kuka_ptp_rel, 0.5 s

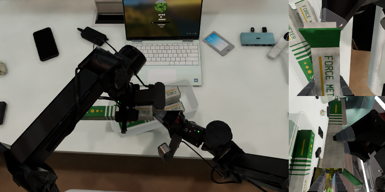R joints 43 94 30 64 -19 -91, 285 29 170, 47 88 -2, 1 1 100, 15. L joints -33 105 106 -86 8 56, 286 97 182, -1 -16 -99, -100 -2 2, 32. Camera 3 4 850, 45 9 -89, 5 -100 -7

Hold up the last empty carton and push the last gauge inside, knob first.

R: PTP_REL {A1 -4.06, A2 -3.70, A3 -3.57, A4 -0.22, A5 -4.28, A6 0.01}
R: GRIP(0.0)
L: GRIP(27.1)
